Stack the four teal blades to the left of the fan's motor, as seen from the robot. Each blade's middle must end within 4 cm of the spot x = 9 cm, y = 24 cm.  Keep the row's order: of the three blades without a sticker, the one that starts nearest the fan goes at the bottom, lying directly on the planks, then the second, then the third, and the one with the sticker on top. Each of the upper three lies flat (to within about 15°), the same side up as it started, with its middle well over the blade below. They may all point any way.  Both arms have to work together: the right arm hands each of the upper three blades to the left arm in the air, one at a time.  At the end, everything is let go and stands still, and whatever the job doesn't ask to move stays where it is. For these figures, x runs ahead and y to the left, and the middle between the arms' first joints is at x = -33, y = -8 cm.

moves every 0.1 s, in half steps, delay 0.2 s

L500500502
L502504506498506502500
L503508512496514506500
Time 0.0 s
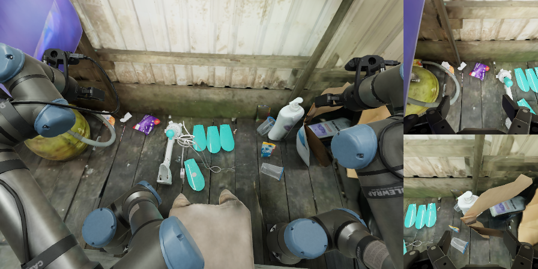C559 R603637359502587550600500496087 L405638370504587549600500493088

L505512518495524508500
L508516526495532510500
L512522531493540513500
L515528537493546517500
L519534543491552519500
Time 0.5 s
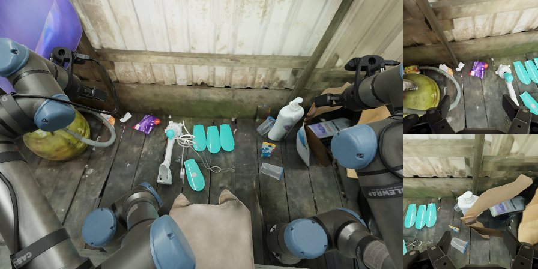C559 R603637359502587550600500496087 L406641373506589545597504478088

L525540548491560519500
L532546552489566521500
L538550555491570521500
L546556557492574523500
L554564558491578521500
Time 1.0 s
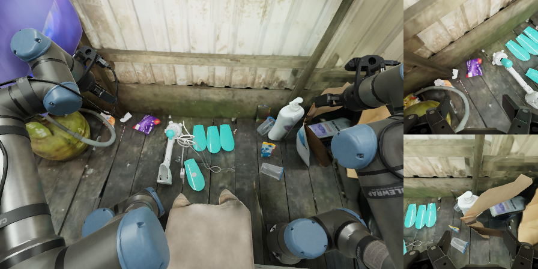C559 R603637359502587550600500496087 L411649384511593535576514437088

L562572560490582523500
L568578559489586521500
L578582557490588523500
L586586550489590521500
L593592546489590521500
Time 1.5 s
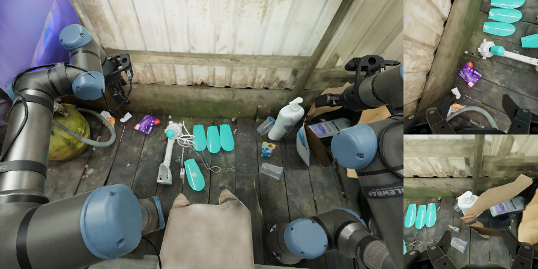C559 R603637359502587550600500496087 L425665397512597520521517404088

L597596541489592519500
L601600535491592517500
L604602527491590515500
L606604519489588515500
L607602512489586515500
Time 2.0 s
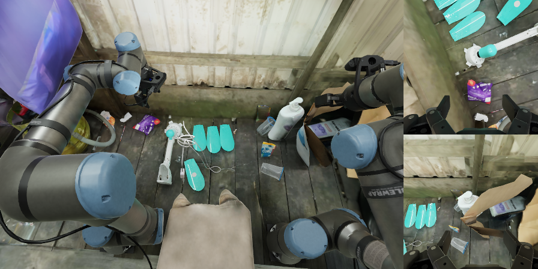C559 R603637359502587550600500496087 L446686406506600505450507414088

L605600505489584515500
L602598499489580513500
L596596491489574511500
L589592488491570509500
L581584482491564509500
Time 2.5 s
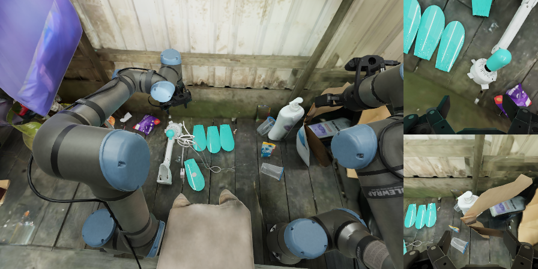C559 R603637359502587550600500496087 L472711407494600495406492468088

L575576483491558509500
L565566481493550509500
L555558482492542507500
L543546485494534504500
L531536488494526502500
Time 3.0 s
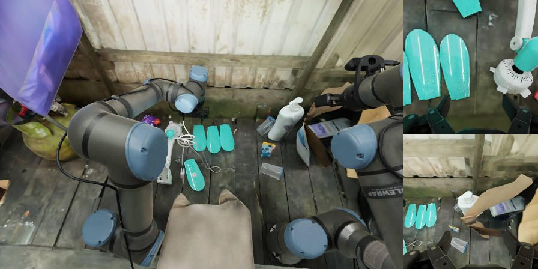C559 R603637359502587550600500496087 L487727403485599493401486509088

L520522493498516502500
L508510497500506502500
hold
hold
hold
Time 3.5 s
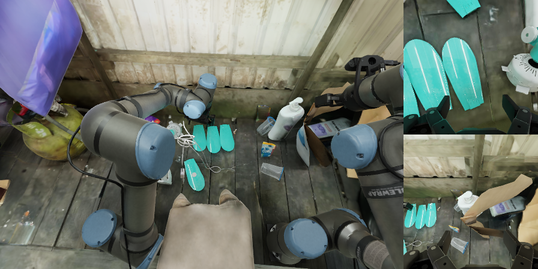C559 R603637359502587550600500496087 L492733401482598493404484523088

hold
L503510508502494496474
L503518514505486492474
L501524518505480488475
L499524518505480490492
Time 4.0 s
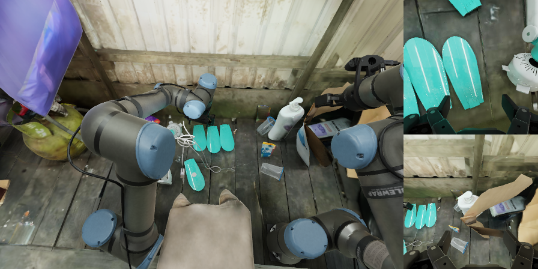C559 R603637359502587550600500496087 L493733402483598494403485521078

L501524518505484490500
L501526518505484492500
L501526516505484492500
L499526518505484492500
L501526516505486492500
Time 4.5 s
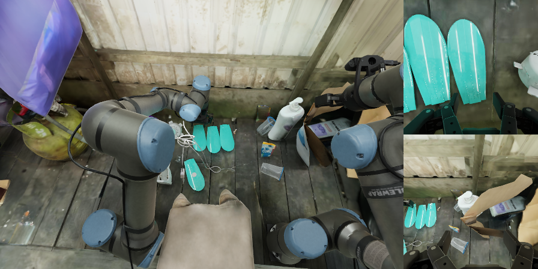C559 R603637359502587550600500496087 L493739407492600497401492507062

L499526516505486492500
L501528512504488494500
L499530510504490496500
L500528506
L498526502
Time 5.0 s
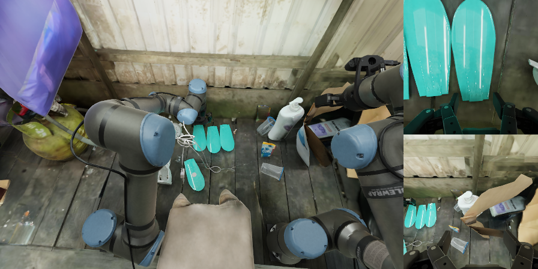C559 R603637359502587550600500496087 L493744410498600501400498497062

L498520500
L498516498
L498508498
L500506498
L500502498
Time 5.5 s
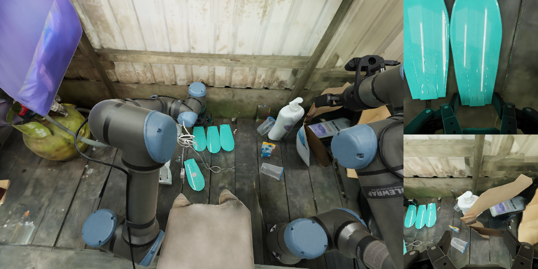C559 R603637359502587550600500496087 L493749411499600501400499495062

hold
L498502498500500500485
L498500498500500500485
L498500498500500500485
L498496496498500500492
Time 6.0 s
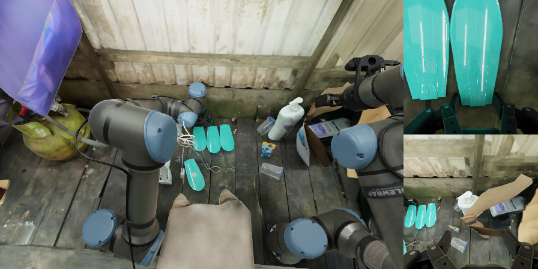C559 R603637359502587550600500496087 L493749411499600502400499495058

L500490496498500500492
L500486496498500500492
L498476504500508500490
L497470508500516500490
L495466510500522500490
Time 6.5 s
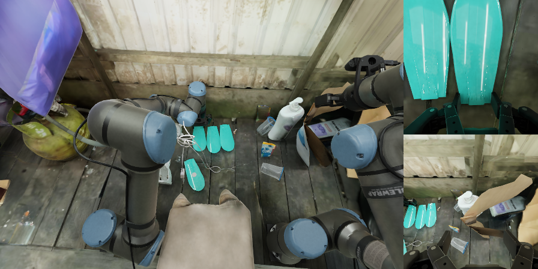C559 R603637359502587550600500496087 L493747410498600501400498495054

L495468510500522500490
L495468508500522500490
L495470510500522500490
L496480506500514500490
L498490504500506498490
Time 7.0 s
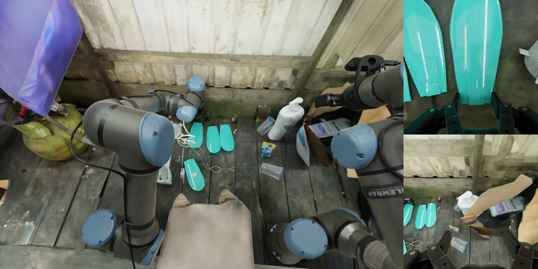C559 R603637359502587550600500496087 L492741412498600501401498511054

L500496500
L500496502
L498496500
hold
hold
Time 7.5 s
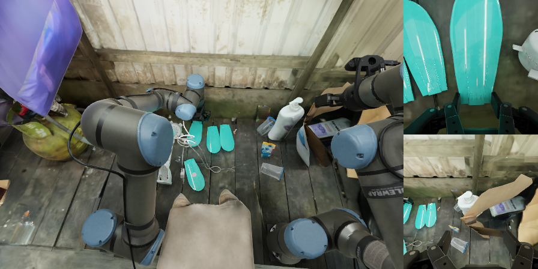C559 R603637359502587550600500496087 L492739413499600501401499516054

hold
hold
R490494501500498500480 L498492500
R478490500500494500480 L496486500
R470484500498492500480 L494480500
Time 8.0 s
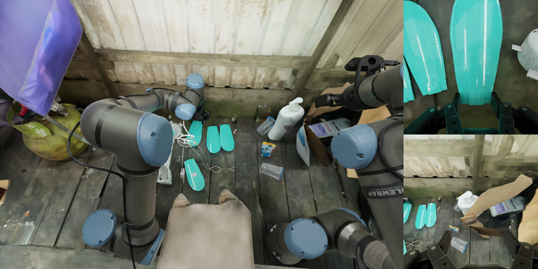C559 R602637359502587550600500496087 L492739413499600501401499516054

R472484498498492500500 L496480502
R472490502498490500500 L494478500
R468498502498486500500 L494478500
R466502504498482500500 L492478499500498500490
R466500504498484500500 L494482496
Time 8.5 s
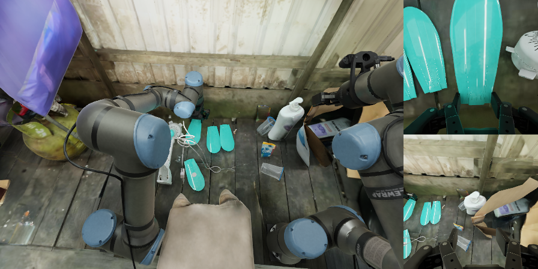C559 R596634359499588548600500503067 L490734412499600501401499516054

R468504506498482498500 L494480496
R468506506496482498500 L494480496
R468510506496480498500 L492480497
R468510506496482500500 L492482497
R469512508498480500500 L492482497
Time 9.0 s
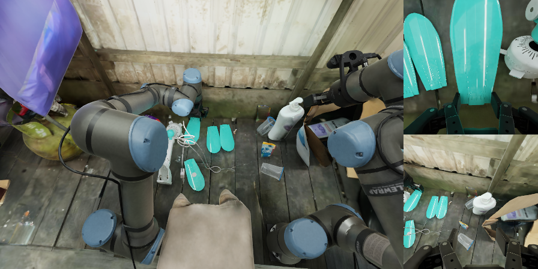C559 R589635360493589546599499516067 L489731412499600500401499515054

R470514508496478498500 L492482495
R470516508496478498500 L492482495
R472514506496480498500 L492484495498500502490
R470516508498480500500 L492484495
R470518508498478498500 L490482497
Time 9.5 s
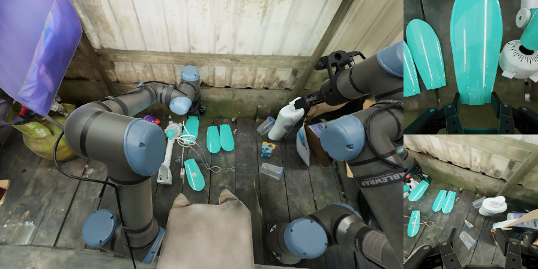C559 R583638361487590542595499531067 L487727411499600500401499515054

R471520510496478498500 L490478497
R474518508496480498500 L490482497
R474518508496480498500 L490484495
R474518508498478498500 L488484495
R475522510498478498500 L488484495
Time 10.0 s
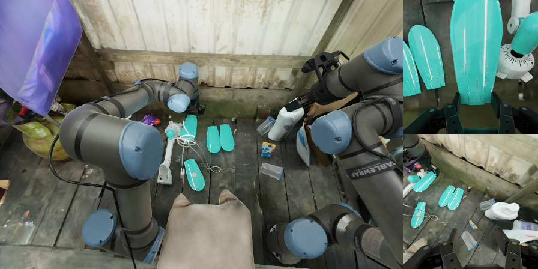C559 R577642363481591537589499546067 L485723410498600500401498515054

R475520510498480498500 L488484495
R476520508498480498500 L488484495500502500490
R474522508496478498500 L486484495
R475522510496478498500 L486484495
R477522510496480496500 L488486495498502500490
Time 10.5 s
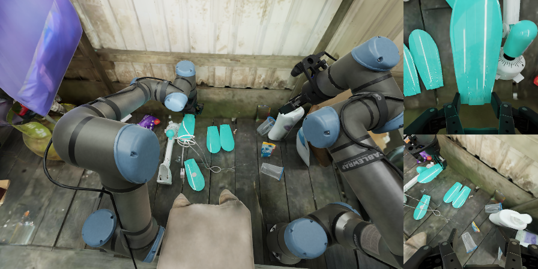C559 R571646365477592532580499560067 L482719408498600500401498516054

R479520510498480496500 L488486495
R479522510498478498500 L486486495498504500490
R477522510498478498500 L484484497
R479522510498480498500 L484488495
R481524509498480496500 L484490495500504500490
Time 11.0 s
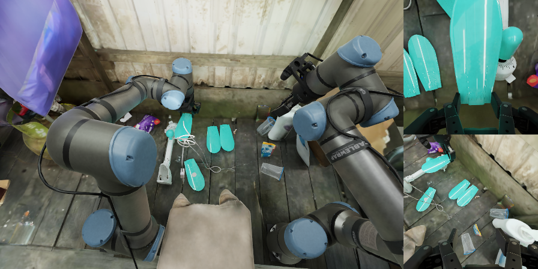C559 R566651367474593526569499573067 L479716407498600499402498517054

R481526511498478498500 L484490495
R479526510498478498500 L484488495500506500490
R481524509498480498500 L484490497
R483524509498480496500 L482492497500506500490
R481526511498478496500 L482492497
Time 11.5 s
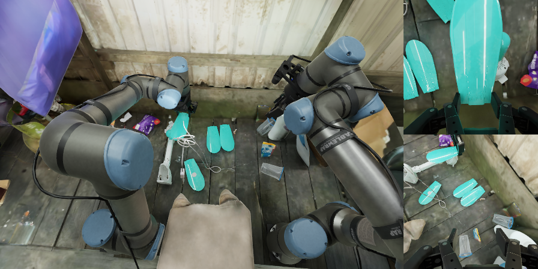C559 R561657369472594519555499584067 L475713406498600499402498521054

R479526512500478498500 L482492495500506500490
R481524511500480498500 L482492495500506500490
R483524511500480498500 L482496495500506500490
R483526511498480496500 L480496497500506500490
R483526511498480498500 L480496497500506500490
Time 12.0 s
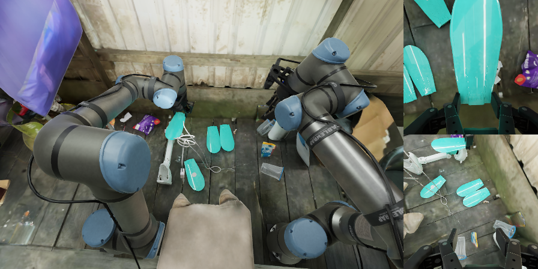C559 R558662372471595515542499591067 L471711405498600499403498525054

R483524511498480498500 L480496497500506500490
R485524511500480498500 L482496495500506500490
R485524511500480496500 L480498497500506500490
R483526511500480496500 L480498497500508500490
R485526511498480496500 L480500497500506500490
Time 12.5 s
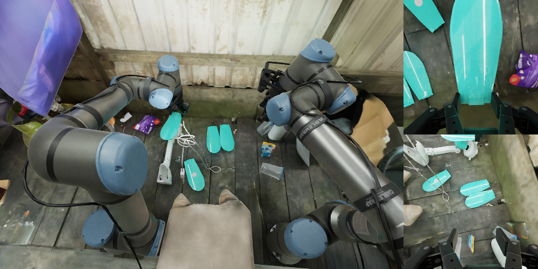C559 R554667374472595509527499596067 L467711405498600499404498529054

R485526511500480498500 L480500497500508498490
R485524513500480498500 L480502497500506498490
R483528511500480498500 L480502497500508500490
R485526511500480496500 L482502497500506500490
R485526511500480496500 L480502497500508500490
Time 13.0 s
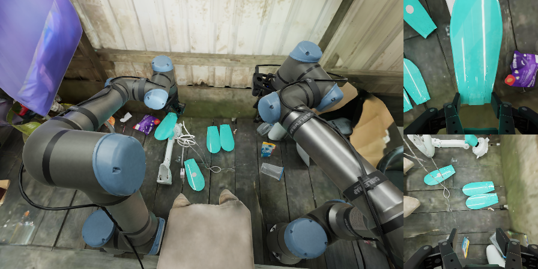C559 R551673376473596504512499599067 L462711404498600499406499534054

R485526513500480496500 L478502498500506500490
R485528513500480498500 L480504497500508500490
R485526511500480498500 L480504499502506500490
R485526511500480498500 L480504499502508500490
R485526511500480496500 L480504497502506500490
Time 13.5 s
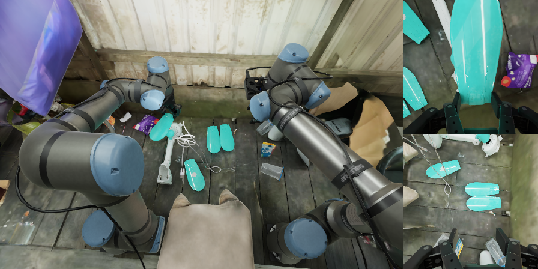C559 R548679379475597500496499600067 L458711403498600499408499539054

R485526513502480496500 L480506497500508500490
R485524513502480496500 L482506497
R485526513500480498500 L482508497500506500490
R485526513500480498500 L482508495502506500490
R485526513500480498500 L482508495502508498490
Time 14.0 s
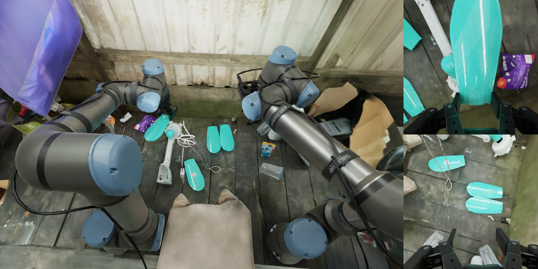C559 R545685381478597496481499598067 L454712403498600499410499544054

R483524511502480496500 L484508497502506498490
R485526511502480496500 L484508497500506500490
R483526511502480498500 L484510495500506500490
R483526513502478498500 L482510495500506500490
R483524513502480498500 L482510495502506500490
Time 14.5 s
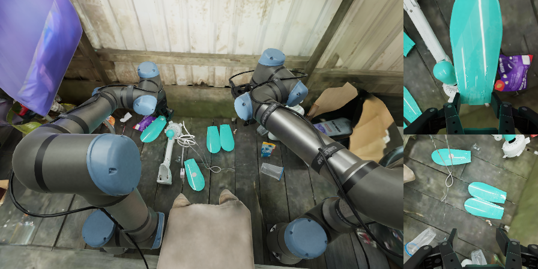C559 R542691384481598493466500594067 L450714401499600500413499549054

R483524513502480496500 L484510497
R483526513502480498500 L484512495502506500490
R481526511502478496500 L484512495
R483524511502480498500 L484512495500506498490
R483524511502480496500 L486512495500504500490
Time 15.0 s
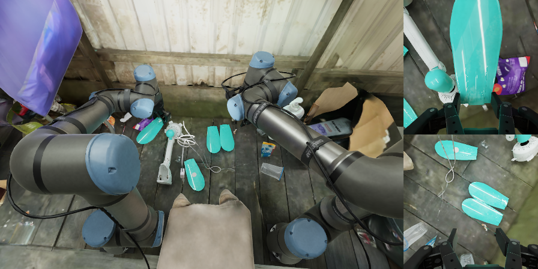C559 R538697386484598492451499587067 L446717400499600501415499552054

R483524513502480498500 L486514495502506500490
R481526513502478498500 L485514493502506500490
R483524511502480498500 L486512495
R483526511502480498500 L488514495500504498490
R483524511502480498500 L488514495502504500490
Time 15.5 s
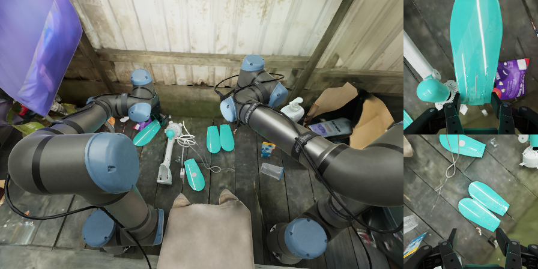C559 R534703389488599491438500578067 L443720399500600501417499556054

R481526513502478498500 L487516493
R483524511504480498500 L487516493502504500490
R483526511504480498500 L487516493
R483526511504480498500 L487516493500504500490
R481528511502478498500 L489516493500504500490
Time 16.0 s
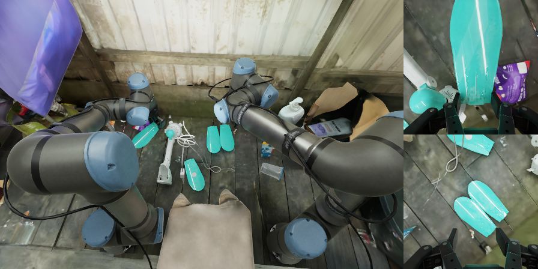C559 R531708391491599491426499567067 L440723397500600502419499558054

R481524513502478498500 L490516495
R483524513502480498500 L491518493502504498490
R483524513502480498500 L493520492
R481526511504478498500 L493520490500504500490
R481524511504478498500 L493516492
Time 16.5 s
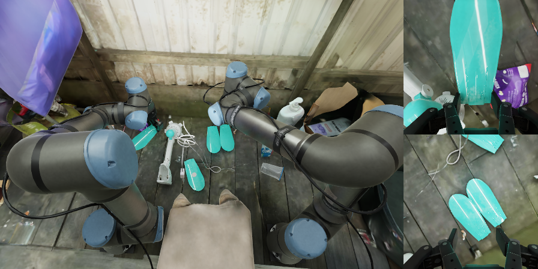C559 R527714394494599492415500553067 L438727395502600503421499561054

R483526511504480498500 L493520492500504500490
R485528511502480498500 L495522492
R483526513502480500500 L495522492
R483524511502480500500 L497520492500502500490
R483524511504480500500 L497520492
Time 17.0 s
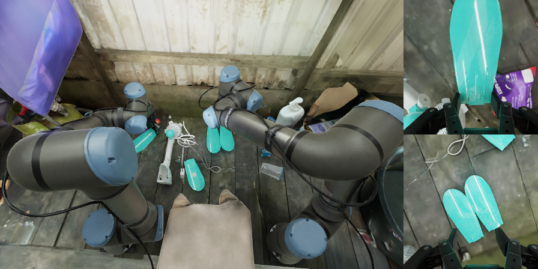C559 R523719396497600493408500540067 L436730394502600503422499562054

R481526511504478498500 L499522492
R481528513504478498500 L499522492
R485526511502480498500 L500522494
R489516509502488500500 L500514496
R490514507502490500500 L500514498500502500490
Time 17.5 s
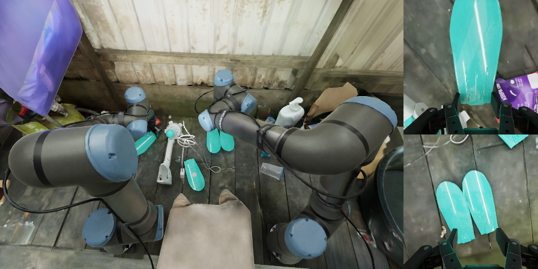C559 R519725399499600495403500525067 L436735392502600503422499563054

R488516507502488500500 L500512498
R488520507502486500500 L500516498
R488518507502486500500 L502514496
R490516507502488500500 L502514496
R490516507502488500500 L502514498
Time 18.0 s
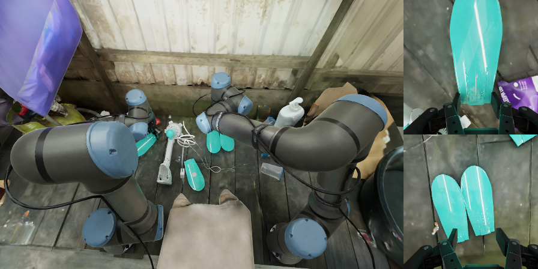C559 R517729400499600497401500515067 L436737391502600504423499564054

R492512505502492500500 L502512498
R492510505500494500500 L502510498
R494510502500494498500 L502508498
R494512504500492500500 L502510500
R494510504502492500500 L502510500
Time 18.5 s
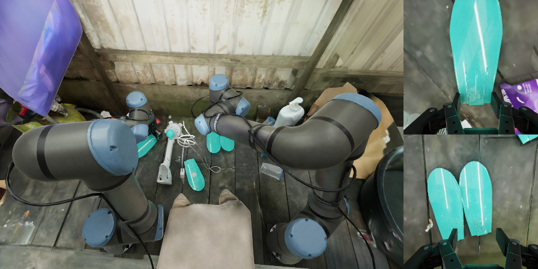C559 R515731402499600498400499508067 L436739391502600504423499564054

R494510504502494500500 L502508500
R498510502500496498500 L502508498
R496508500500496500500 L502508498
R496506502500494500500 L502508498
R496506502 L502506500
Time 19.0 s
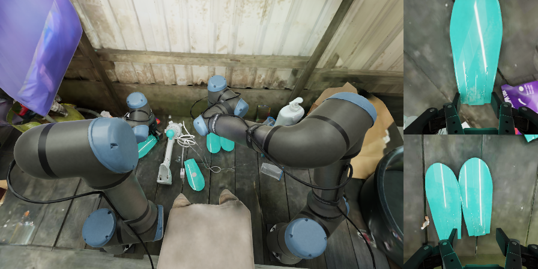C559 R514733402500600498400500503067 L436741391502600504423499564054

R498508502 L502506500
R496506502500496500500 L502506500
R496506502 L502506500
R494504502 L502506500
R496506502502496500500 L502506498
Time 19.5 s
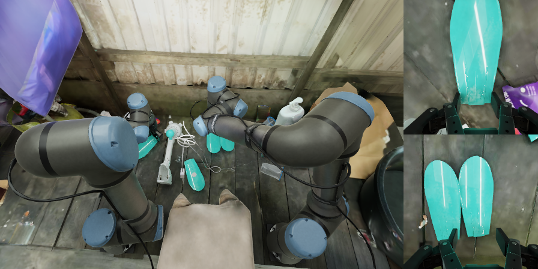C559 R514734403500600498400500500067 L436742391502600504423499564054

R496506502 L500506498
R496506502 L500506498
R496506500500496500500 L500506500
R496506502 L502506500
R496504502 L502504500
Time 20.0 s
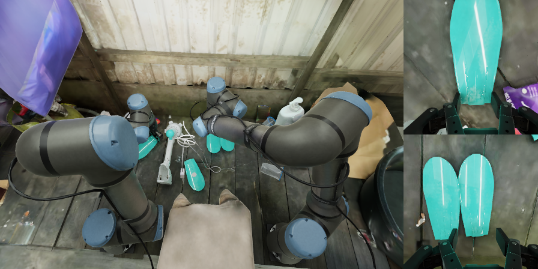C559 R513735403500600499400500498067 L436743391502600504423499564054

hold
hold
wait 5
R500508506500500496494 L500504500
R501516514497500492494 L500508500
R501522520497500488495 L500508500500500500514
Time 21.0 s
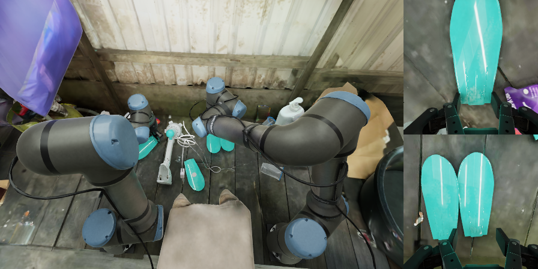C559 R513736404500600499400500496067 L436743391502600503423499564054

R499520520497500488500 L500504500500500500513
R499522518497500486500 L500500500500500500513
R499522516497500488500
R501526512497500490500 L500494500
R501526510499500492500 L500488500
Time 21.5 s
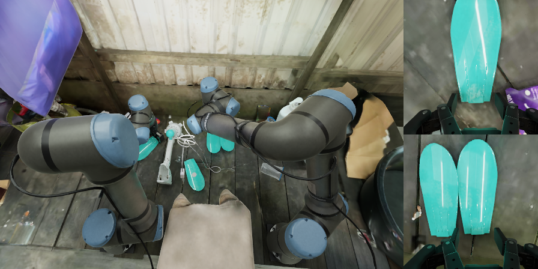C559 R512740408509600497400508496062 L436744391502600503423499564067

R500526506 L502478500500506500500
R500524502 L504472502500508502500
R502518500 L508470499500512502520
R502516498 L508472499500512502520
R502508500 L510472497500516500519
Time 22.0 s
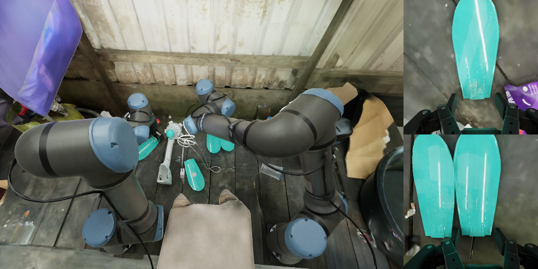C559 R512746410513599497401513496062 L437741390501600503425499566068

R502506500 L510472499500516500506
L512472497500518502500
R502502498 L514472499498518502500
R502502498498500500485 L514472497498520502500
R502500498498500500484 L514472499498520502500
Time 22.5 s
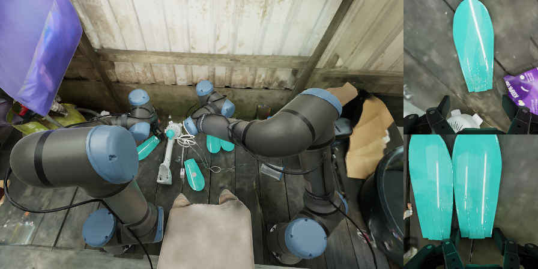C559 R512747410513599497401513496062 L440736389501600502434499575087

R502500498498500500485 L514474497500520502500
R506502498500500498494 L514474497500520502500
R506496498500500498494 L514476497500520502500
R506492498500500498494 L512476497500520502500
R504490498 L510480497500516502500
